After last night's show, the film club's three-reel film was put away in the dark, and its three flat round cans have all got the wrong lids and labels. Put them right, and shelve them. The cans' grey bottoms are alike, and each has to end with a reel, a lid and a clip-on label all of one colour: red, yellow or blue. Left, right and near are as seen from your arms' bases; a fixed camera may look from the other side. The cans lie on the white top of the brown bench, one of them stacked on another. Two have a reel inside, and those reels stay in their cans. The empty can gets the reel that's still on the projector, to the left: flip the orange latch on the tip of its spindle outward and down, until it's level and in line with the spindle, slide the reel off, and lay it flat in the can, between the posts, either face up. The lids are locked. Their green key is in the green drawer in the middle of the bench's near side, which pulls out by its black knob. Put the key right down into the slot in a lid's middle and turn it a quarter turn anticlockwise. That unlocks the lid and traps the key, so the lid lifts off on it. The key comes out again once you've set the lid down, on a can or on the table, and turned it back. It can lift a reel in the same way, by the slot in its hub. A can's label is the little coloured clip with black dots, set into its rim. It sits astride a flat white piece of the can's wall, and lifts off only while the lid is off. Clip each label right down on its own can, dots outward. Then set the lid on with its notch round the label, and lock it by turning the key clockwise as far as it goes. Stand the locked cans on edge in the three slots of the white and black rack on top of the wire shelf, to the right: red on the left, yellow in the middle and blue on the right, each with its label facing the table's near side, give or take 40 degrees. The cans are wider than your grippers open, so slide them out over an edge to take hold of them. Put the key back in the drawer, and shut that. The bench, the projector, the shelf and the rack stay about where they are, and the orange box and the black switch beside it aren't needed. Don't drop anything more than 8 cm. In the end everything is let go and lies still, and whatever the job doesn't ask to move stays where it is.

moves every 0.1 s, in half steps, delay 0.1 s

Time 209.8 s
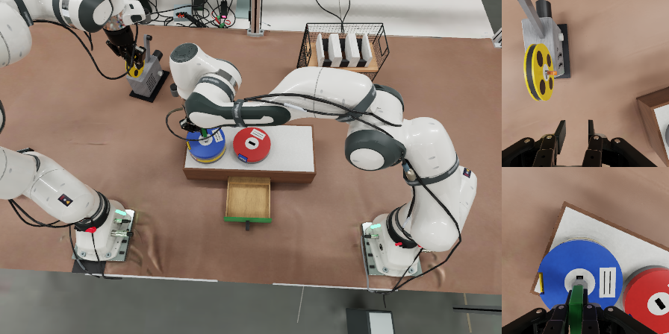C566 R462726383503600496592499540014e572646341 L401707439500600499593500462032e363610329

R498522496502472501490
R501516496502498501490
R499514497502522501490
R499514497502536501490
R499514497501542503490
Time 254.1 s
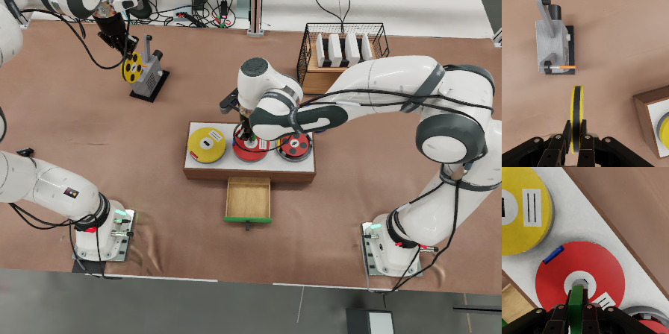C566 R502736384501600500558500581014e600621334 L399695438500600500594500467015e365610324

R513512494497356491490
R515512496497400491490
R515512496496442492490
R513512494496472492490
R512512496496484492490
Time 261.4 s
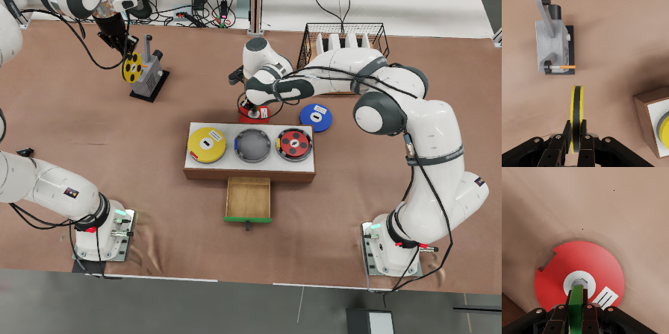C566 R506766435502600500578498563014e588651363 L399695438500600500594500467015e365610324

R504512493499626504490
R504512493499626504490
R504512493501588503490
R504512493501550503490
R506512494498524503490
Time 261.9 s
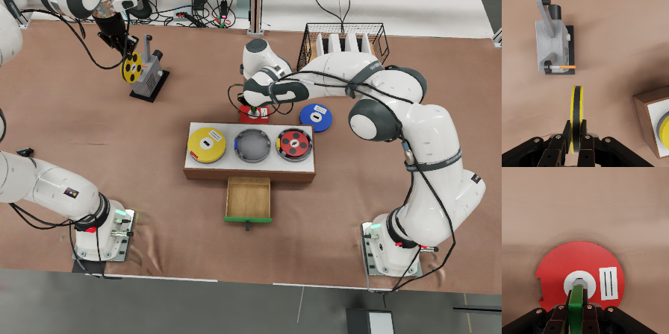C566 R506766435502600500600498497014e584649359 L399695438500600500594500467015e365610324

R507512493498514503490
R506512492498510503490
R506512492498510503490
R506512492498508503490
R506512492498508503490
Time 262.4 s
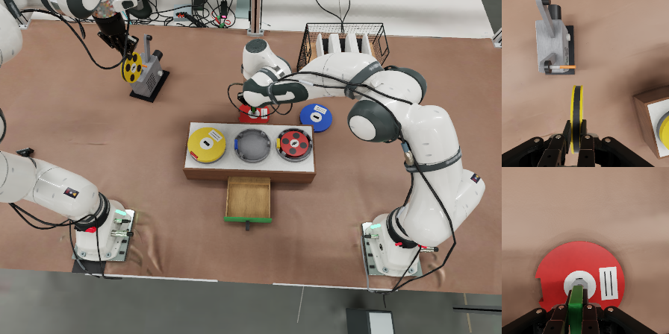C566 R506766435502600501600498492014e584649358 L399695438500600500594500467015e365610324

R504488493495506504490
R504462498492504504490
R503418499489502505490
R502374501488500504490
R499334502489498505490
R495314497491498506490
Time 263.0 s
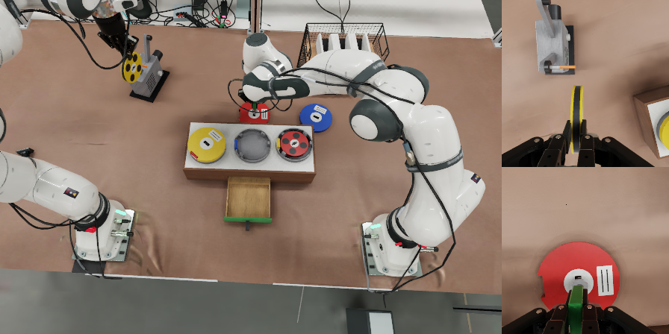C566 R507759436503600498600497491014e585648358 L399695438500600500594500467015e365610324

R494360491491498506490
R481372471493492507490
R468380457493484507490
R452400439492476504490
R442416428494470506490
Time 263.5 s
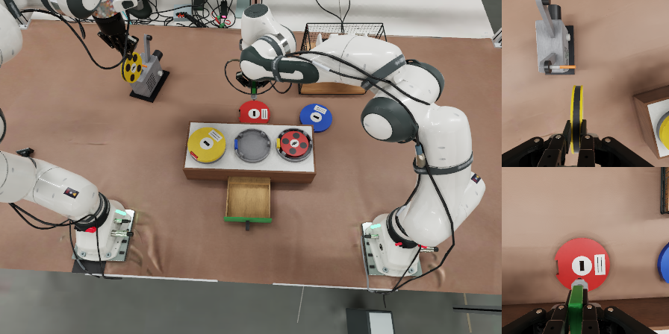C566 R505735435502600497600497495014e588641354 L399695438500600500594500467015e365610324

R437432422495466504490
R457454442496474502490
R458466443497474501490
R458472443499470502490
R451472436499466502490
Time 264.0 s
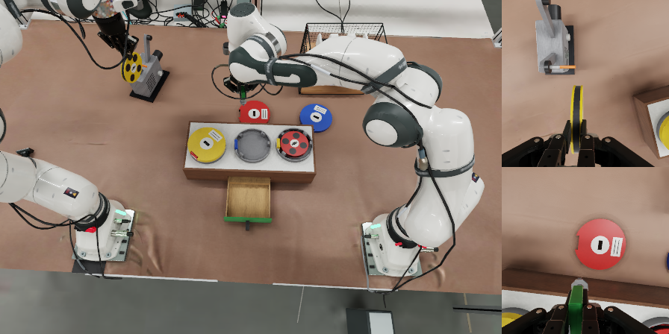C566 R494728423501600496599499513014e586639350 L399695438500600500594500467015e365610324

R444474429500462500490
R441474427501462498490
R439476429501462498490
R437478432500462500490
R437482436500462500490
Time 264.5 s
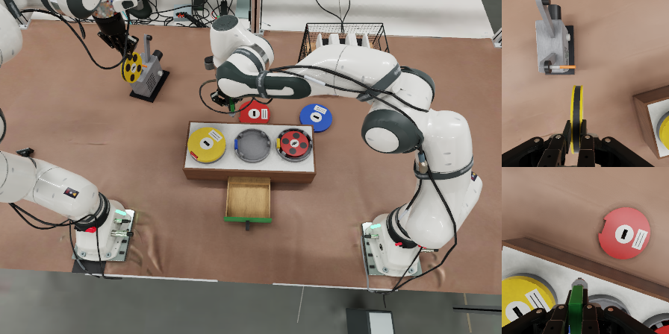C566 R484727408502600496594499534014e583639347 L399695438500600500594500467015e365610324

R437484439500462500490
R434486440500462500490
R433486439500460500490
R431484437500462500490
R435488442500464500490
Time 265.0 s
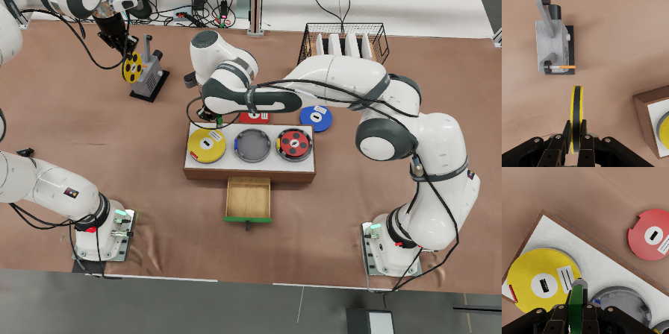C566 R472727394503600496583499556014e578642344 L399695438500600500594500467015e365610324

R441492451500468500490
R449494461500472500490
R459494471499478502490
R471492483499484502490
R480496494499490502490
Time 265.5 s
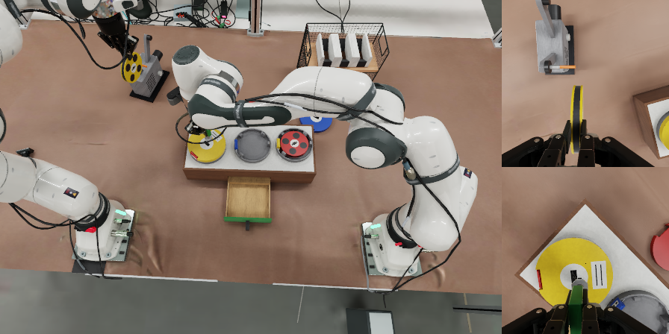C566 R463729384504600497572499569014e573646342 L399695438500600500594500467015e365610324

R487500501500492500490
R491502503500494500490
R492502502
R490502501
R487502501
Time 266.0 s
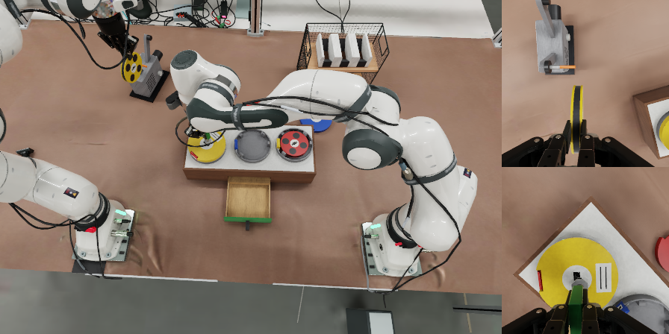C566 R463732383505600497571499571014e571648342 L399695438500600500594500467015e365610324

R487502501
R484496502501496503490
R484494502499496504490
R484494502499496504490
R484494502499496504490
R484494502499496504490
R484494502499496504490
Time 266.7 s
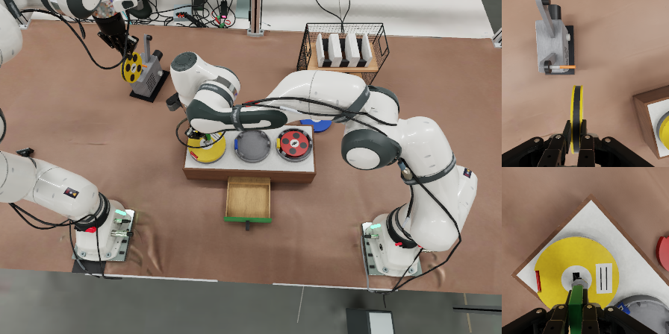C566 R463733383506600496570499571014e571649342 L399695438500600500594500467015e365610324

R486494503
R491494503
R495492504
R499492504
R501494503
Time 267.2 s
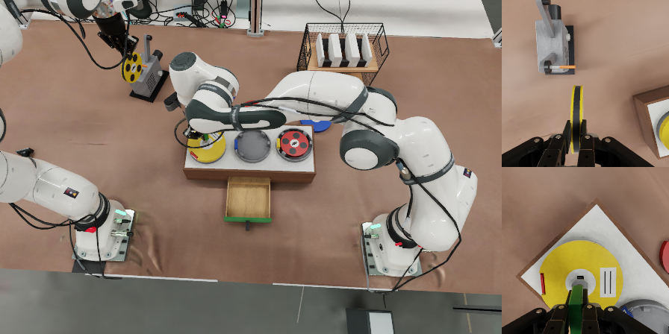C566 R461733383504600496569500572014e571650343 L399695438500600500594500467015e365610324

R503498502
R504500501
R504500498
R504500498
R504502498
R504502498
R504502498
R504500498
R504500498
R504500498
R504500498
R504500498
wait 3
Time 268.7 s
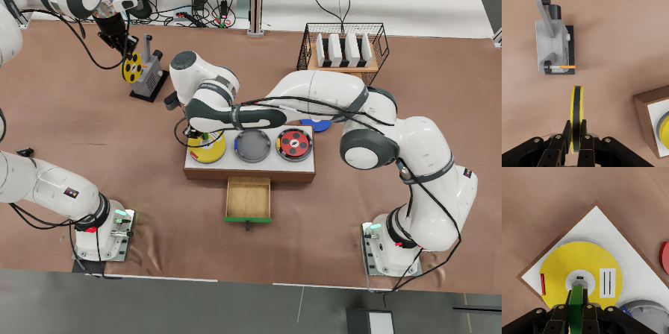C566 R461733383504600496569500572014e571650343 L399695438500600500594500467015e365610324

hold
R504504498503500499490
R503510495
R503514495
R499516497
R497514501
R497516501502486504490
R497516501502470504490
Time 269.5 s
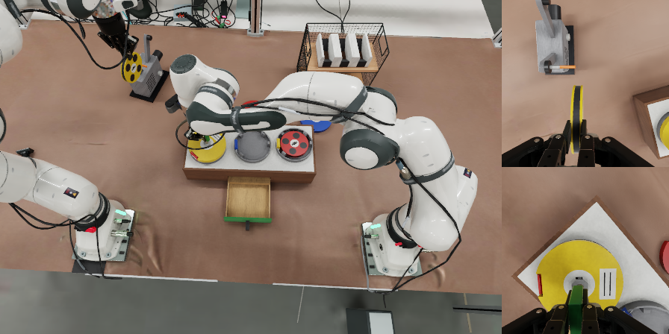C566 R462735383505600497568499573014e571650343 L399695438500600500594500467015e365610324

R497516501502468504490
R499514502501472503490
R499514502501498503490
R499514502501522503490
R499514502501536503490
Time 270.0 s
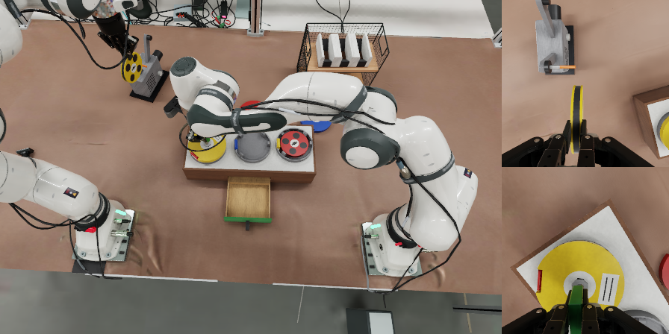C566 R462736383505600498558499581014e571650343 L399695438500600500594500467015e365610324

R499514502501542503490
R499514502501532503490
R499514502499522504490
R499514502498512503490
R499514502498510503490
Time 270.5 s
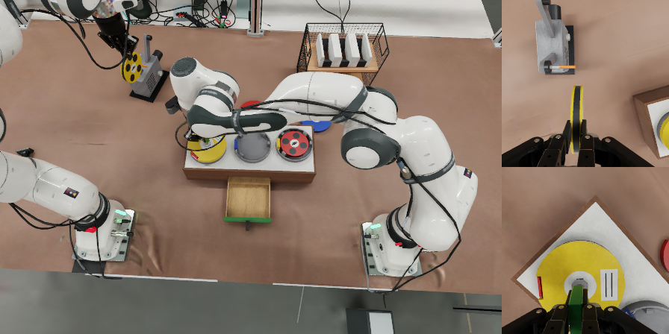C566 R461736383505600498570498571014e571650343 L399695438500600500594500467015e365610324

R499514502498508503490
R499514502498508503490
R499514502498506503490
R499514502499506502490
R499514502
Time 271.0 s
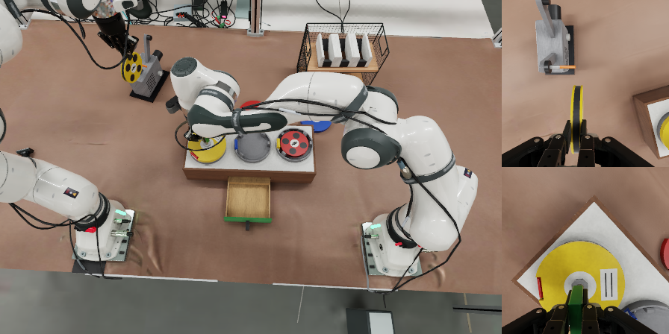C566 R461736383504600498572498570014e571649343 L399695438500600500594500467015e365610324

R499514502499536502490
R499514502499568502490
R500512500499596502490
R499512497499612502490
R502512494499620502490
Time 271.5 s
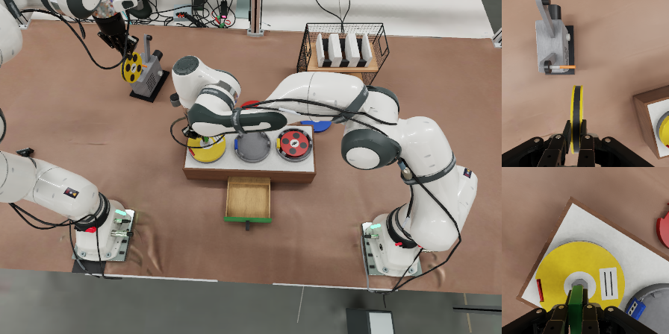C566 R461736384503600497591499542014e571649342 L399695438500600500594500467015e365610324

R503512492499624502490
R506512492499588502490
R506512492497552501490
R506512492497524501490
R503510492497514501490
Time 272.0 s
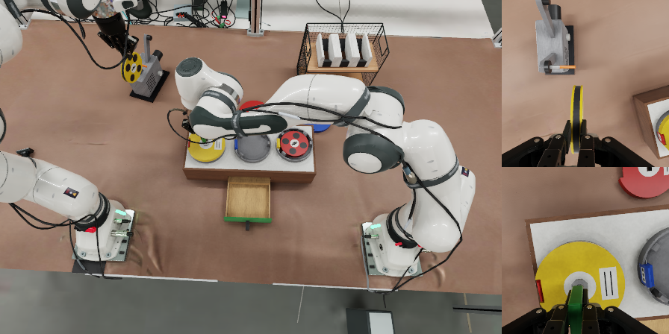C566 R461736383500600497599499487014e572646340 L399695438500600500594500467015e365610324

R503510492497510501490
R503510492497508501490
R503510492497506501490
R503510492
R503510492
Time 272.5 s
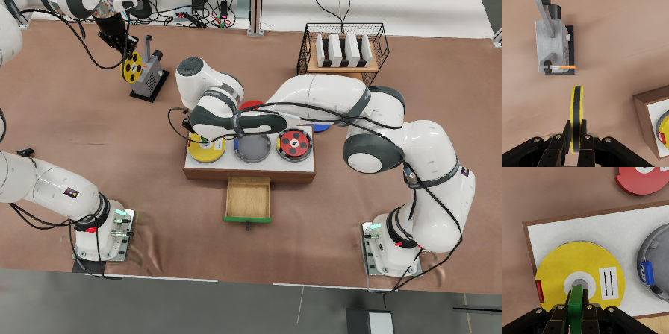C566 R461736384500600497599500484014e572646339 L399695438500600500594500467015e365610324

R503510492
R503510492497462501490
R503510492496418499490
R503510492497384498490
R503510492497368498490
R502510494498362496490
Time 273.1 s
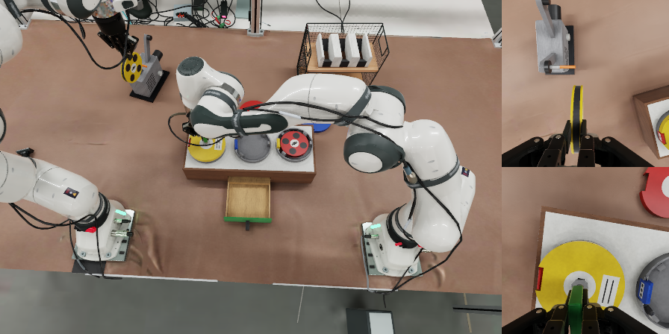C566 R461736383500600497597501523014e572646340 L399695438500600500594500467015e365610324

R501510496498360496490
R498510499499358494490
R497510501499358494490
R496510502499358494490
R496510502498358496490
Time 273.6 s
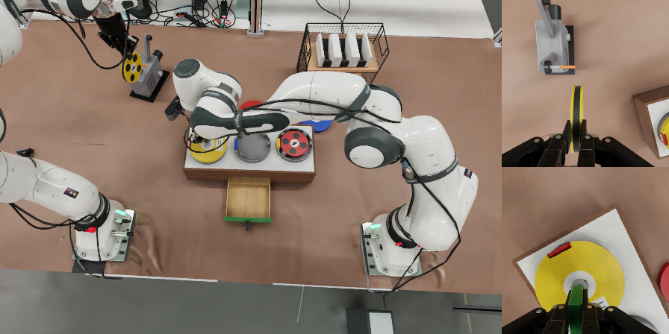C566 R462736382503600500541499591014e572647343 L399695438500600500594500467015e365610324

R498510503498402496490
R497510505498444496490
R497510505498474496490
R497510505498486496490
R497510505498490496490
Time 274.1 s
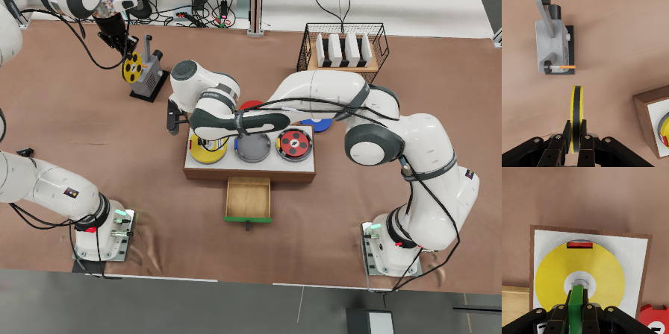C566 R462736382503600501493499600014e572649344 L399695438500600500594500467015e365610324

R496510507498492496490
R496510507497494498490
R496510507
R496510507
R497510505
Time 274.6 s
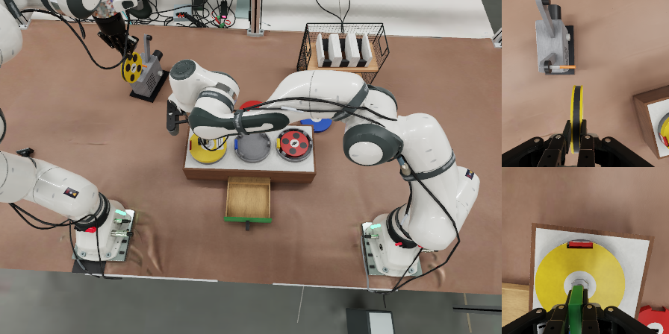C566 R462736382504600501491500600014e572650344 L399695438500600500594500467015e365610324

R497510505
R497510505
R497486505500498500490
R498462503
R510434507
R521408512500500500490
R526404515
R549420523
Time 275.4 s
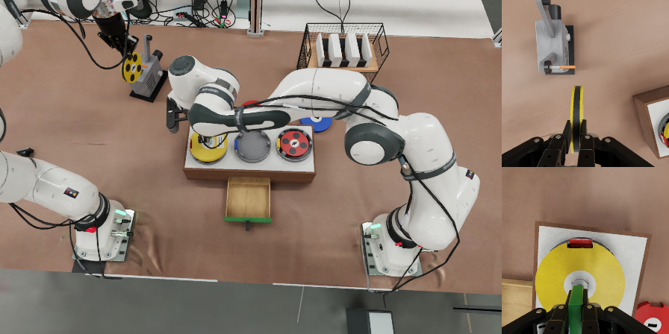C566 R464731383505600500491500600014e573648344 L399695438500600500594500467015e365610324

R569444529
R587466531
R573478520
R574480518498500506490 L515500496500506507490
R575478517497500508490 L530502491501510513490
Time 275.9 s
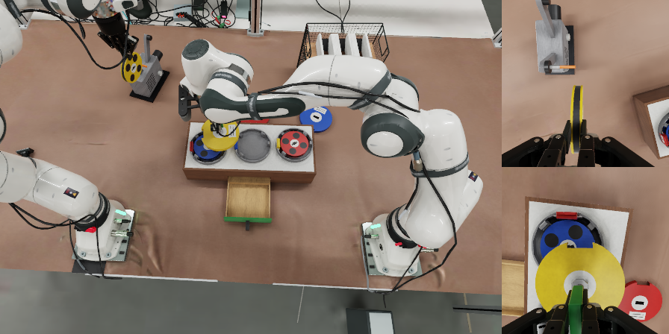C566 R475726390507600501491499600014e581640345 L399695438500600500594500466015e365610324

R584476518497500508490 L543502486502514518490
R568474514497500508490 L537502488502510516490
R571472516500500507490 L542506484501512520490
R573474517500500507490 L545508487502514523490
R580476520500500507490 L554510483503518528490
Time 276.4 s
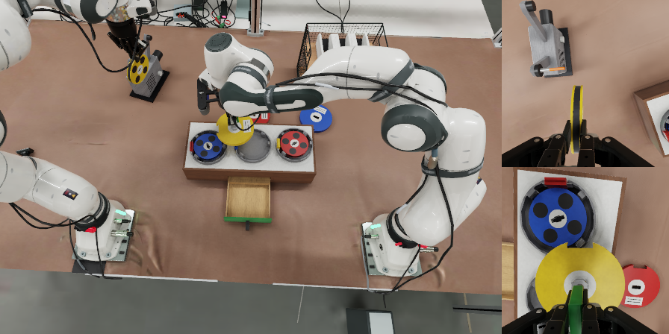C566 R488726395507600501491500600014e590632345 L406695435492600502590508458015e366610324

R563474513499500509490 L545510489502512523490
R568474517499500509490 L552510491502514523490
R572474519500500507490 L552510494503514524490
R580474524500500507490 L560508492504518527490
R563474518502502508490 L548506496503512521490
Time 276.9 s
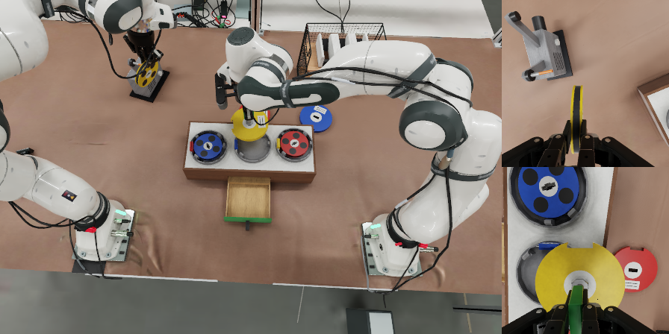C566 R502726400507600500491501600014e598627343 L416696431479598507583522448015e369610324

R566474520502502508490 L554508495504514522490
R569474522502502508490 L555508496506516523490
R579474526502500508490 L563510492508518524490
R562474522502500508490 L552510494507512519490
R565472524502502508490 L557512490508514517490
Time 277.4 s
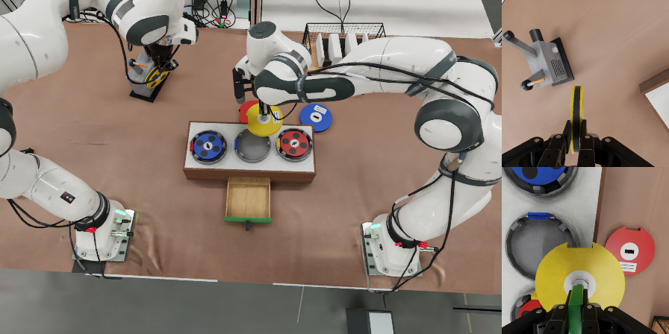C566 R516726405506600499491501600014e604622340 L427697427469594516573534440015e372610326

R569472527502502508490 L559512491509516518490
R578474530502502508490 L567514487513520521490
R561474524503502509490 L554512490509514518490
R564474526503502509490 L559516487511516517490
R567474525503500509490 L560516485512516518490
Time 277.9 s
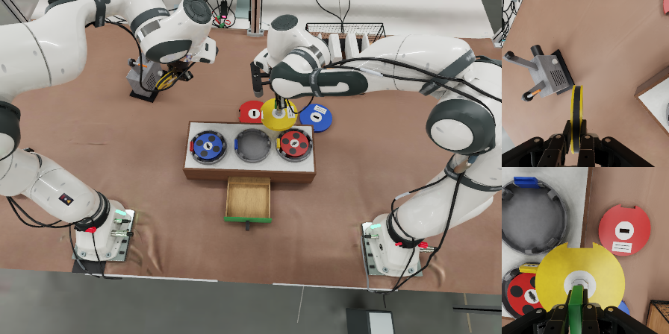C566 R529726410506600499491502600014e609619337 L437699423462589526561545435015e376611327

R577472529503500509490 L570518482515520517490
R560472525503502509490 L558516485512514515490
R563472528503502509490 L561520480513516513490
R566472527503502509490 L562522479514518512490
R575474531503500509490 L572524475517522514490
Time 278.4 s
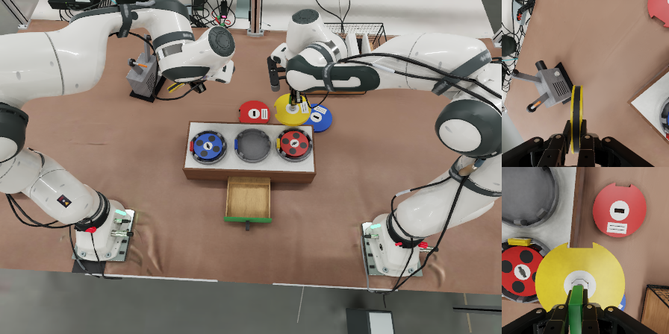C566 R543726416506600498491502600014e613617334 L448701419460583539549555432015e380611329

R558474524504502508490 L557522480512516511490
R562474527504502508490 L561528473513518509490
R563474528504502508490 L562530472515520510490
R573472534505500511490 L571532465518522509490
R556472528505502511490 L556530470514518507490
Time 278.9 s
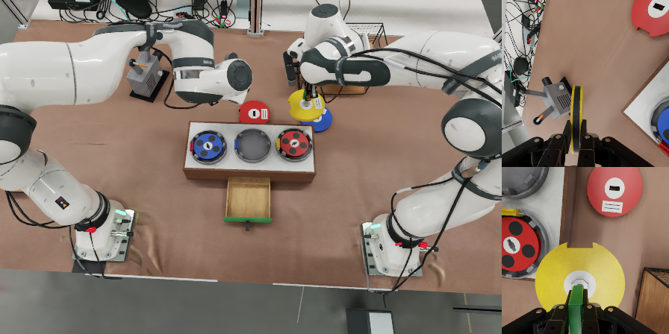C566 R556726421506600498491503600014e617616332 L460703413461576552536565433015e384612330

R561472528506502509490 L559532465514518507490
R563472528506502509490 L560532463516520506490
R573474532504500508490 L568534459518522505490
R557474526504500508490 L554530466514518504490
R559474530506502509490 L555532460514518504490
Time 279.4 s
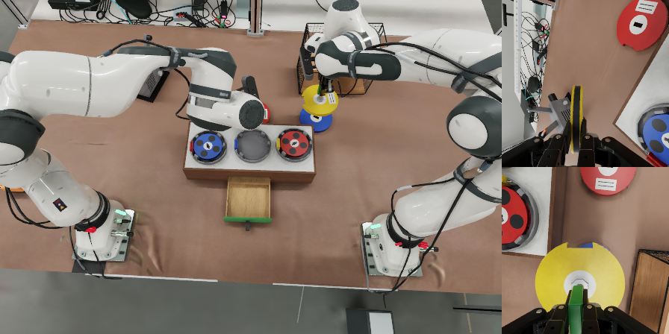C566 R570726426505600498491503600014e620615331 L472707405467569565524572435015e388613331

R561474531505502511490 L557532458514520504490
R571472535505502511490 L562534450517524504490
R556472528506502509490 L548530460512518503490
R559472530506502509490 L550532454513518502490
R561472531506500509490 L551532452514518500490
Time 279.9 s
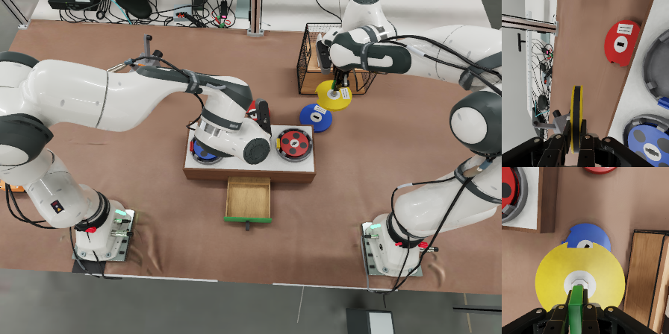C566 R583726432504600497491503600014e622615332 L483711396477563574515578439015e393615331

R571474535506500509490 L558534445516522501490
R557474530506502509490 L544530455513516502490
R560474533506502509490 L545532451513516502490
R561474535506502509490 L548534450516518501490
R569474541506500509490 L556536444517522499490
